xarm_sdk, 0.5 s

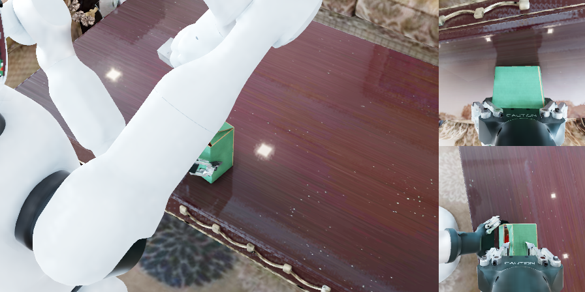R 470 -36 181, 24 13 -96, 96 -19 21, 32. L 482 -38 54, 80 -15 -58, 18 98 0, 89. Camera -165 -493 1064, 52 34 -78, 54 -84 0
right.set_servo_cartesian([469.6, -36.4, 180.7, 167.5, -10.0, 81.1])
right.set_gripper_position(273)
left.set_servo_cartesian([481.6, -37.8, 53.7, -179.8, 54.9, 169.6])
left.set_gripper_position(749)

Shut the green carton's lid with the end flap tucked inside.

right.set_servo_cartesian([464.6, -35.9, 174.5, 162.8, -9.6, 82.7])
right.set_gripper_position(260)
left.set_gripper_position(404)
